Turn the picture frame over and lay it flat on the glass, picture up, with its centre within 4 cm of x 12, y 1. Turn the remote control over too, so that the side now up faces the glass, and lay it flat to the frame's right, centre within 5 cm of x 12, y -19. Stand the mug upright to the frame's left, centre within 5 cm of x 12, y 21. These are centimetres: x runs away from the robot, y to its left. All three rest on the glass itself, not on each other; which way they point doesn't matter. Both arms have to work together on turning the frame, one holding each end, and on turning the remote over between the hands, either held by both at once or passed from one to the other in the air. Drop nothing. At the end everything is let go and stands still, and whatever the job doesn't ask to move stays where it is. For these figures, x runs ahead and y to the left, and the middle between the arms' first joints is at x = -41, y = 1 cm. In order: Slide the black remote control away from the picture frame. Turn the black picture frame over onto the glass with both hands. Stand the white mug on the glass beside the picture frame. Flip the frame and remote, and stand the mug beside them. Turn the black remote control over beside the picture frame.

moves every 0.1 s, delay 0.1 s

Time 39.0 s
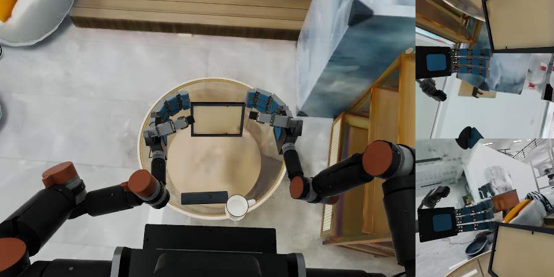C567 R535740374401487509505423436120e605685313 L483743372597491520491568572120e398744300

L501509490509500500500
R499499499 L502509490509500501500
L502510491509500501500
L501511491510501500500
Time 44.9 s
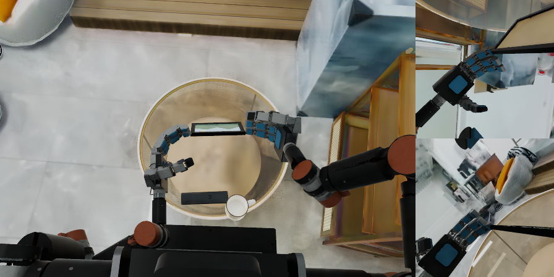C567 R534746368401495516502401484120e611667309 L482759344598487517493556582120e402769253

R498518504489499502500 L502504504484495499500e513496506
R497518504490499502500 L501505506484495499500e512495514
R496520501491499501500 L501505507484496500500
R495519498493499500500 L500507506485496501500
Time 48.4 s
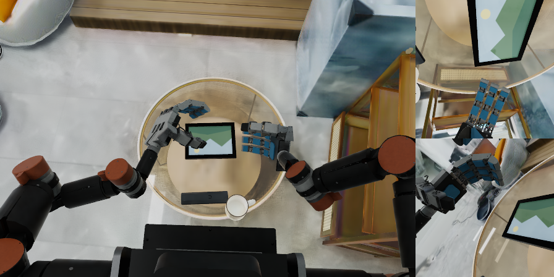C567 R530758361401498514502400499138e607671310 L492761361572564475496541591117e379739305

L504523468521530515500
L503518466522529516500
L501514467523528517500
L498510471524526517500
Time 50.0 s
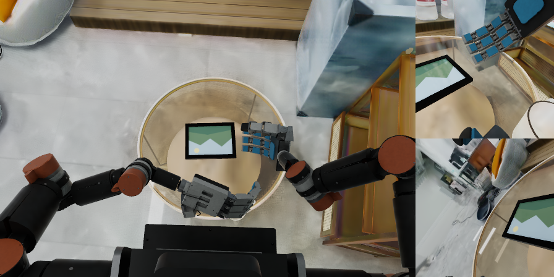C567 R530758361401498514502400499138e607671310 L511775315528562573596474486118e390738306

L523496481510511498500
L511498491505506499500
L502499497
hold
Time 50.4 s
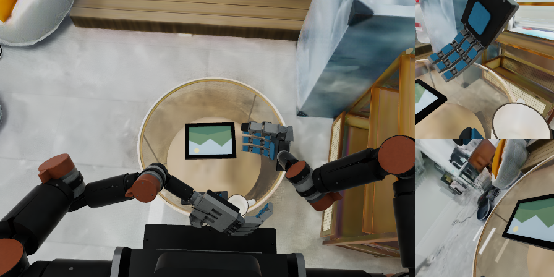C567 R530758361401498514502400499138e607671310 L519774308540551576592475468118e399738305

hold
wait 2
L500508500
L501516500
L501526499
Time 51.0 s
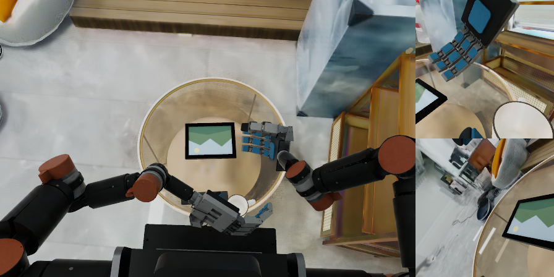C567 R530758361401498514502400499138e607671310 L519776308540551576591475468118e399739304

L500533498
L501528497499499500485
L502521497499499500485
L503514497500500500484
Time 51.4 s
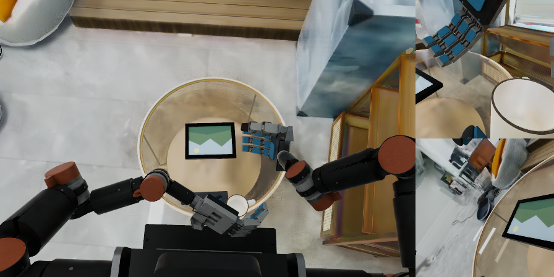C567 R530758361401498514502400499138e607671310 L519788308540551576592475469101e400744300

L504508496500500500483
L504504496500500500476
L504502496500500500480
L504501498500500500488
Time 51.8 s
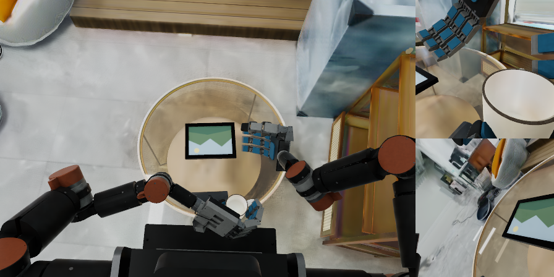C567 R530758361401498514502400499138e607671310 L521791306540551576592475469063e402746298

L503500498500500500490
hold
L500500500500500500506
hold
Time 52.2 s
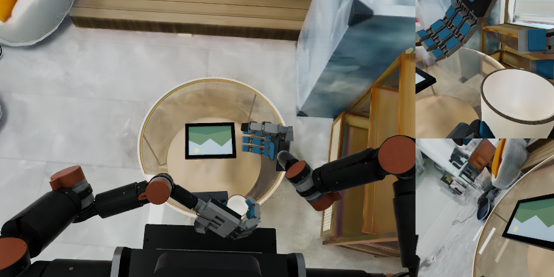C567 R530758361401498514502400499138e607671310 L522791306540551576592475469054e403746298

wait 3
L500496500
L500491500
L500481500
L500474501
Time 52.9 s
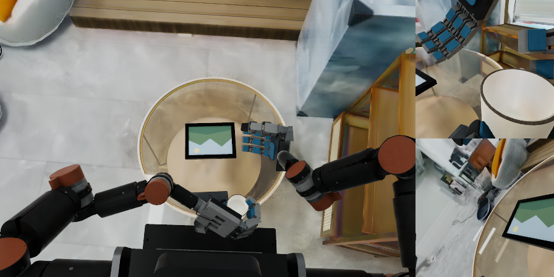C567 R530758361401498514502400499138e607671310 L522788306540552576592475469054e402744299

L493475508501499500500
L486478513500497500500
L475487523500494500500
L466495531501492500500
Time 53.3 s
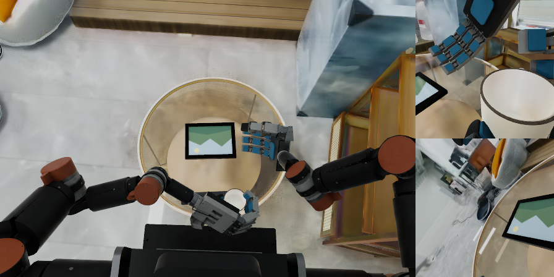C567 R530758361401498514502400499138e607671310 L517778310537552577593475473054e396740303

L461499535501491500500
L459500537500490500500
L458501537500490500500e463490504
L459501536501491500500e465488503
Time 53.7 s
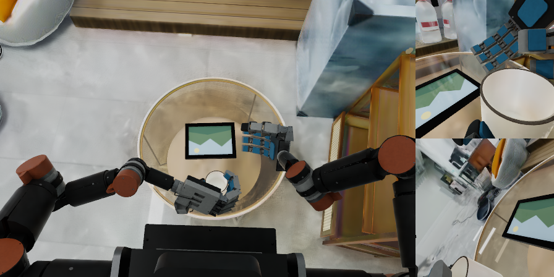C567 R530758361401498514502400499138e607671310 L501778325526552582596475486054e382739305

L458501537500490500500
L458501538500490500500
L458501537500490500500
L458500537500490500500
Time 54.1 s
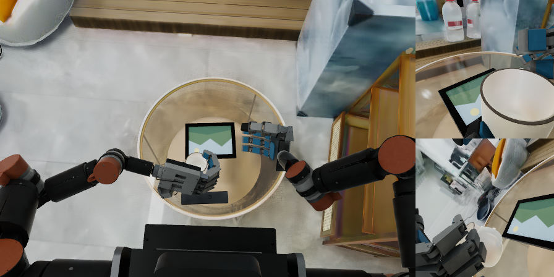C567 R530758361401498514502400499138e607671310 L484778342514551585597475500054e368736305

L459501536500491500500
L458501537500490500500
L458500537500490500500e481491497
L459500537500490500500e484491498
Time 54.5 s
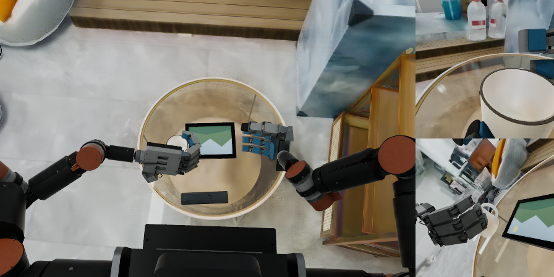C567 R530758361401498514502400499138e607671310 L466778358501551586596475514054e359734303

L462503533500491500500
L466506529500493500500
L478514519500495500500
L488521511500497500500
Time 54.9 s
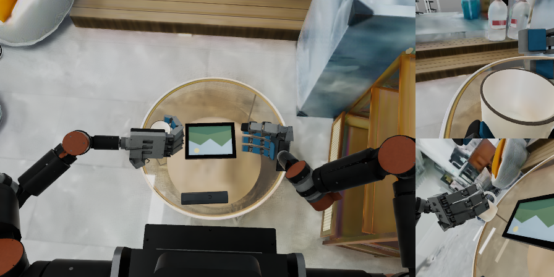C567 R530758361401498514502400499138e607671310 L452780372491551586593475525054e355733302

L495522504
L499520501
L501515500
L501509499
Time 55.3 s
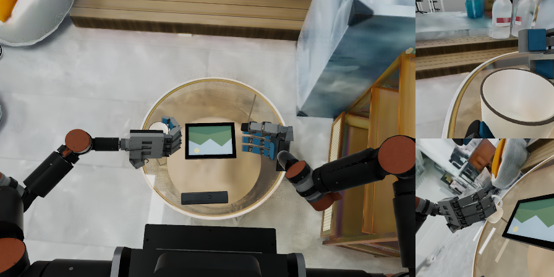C567 R530758361401498514502400499138e607671310 L450789374489551585593475527054e357737300

L500505500
L500503500
hold
hold
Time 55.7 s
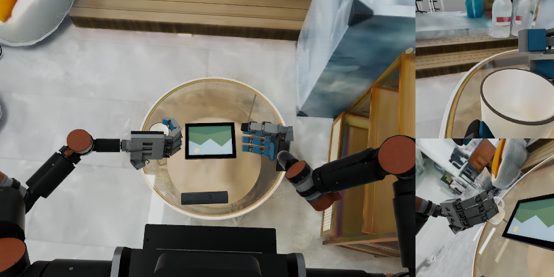C567 R530758361401498514502400499138e607671310 L450791374489551586593474527054e358738300

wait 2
L499500500500499500515
L498500500500499500516
L496500500500500500529
L495500501500500500525
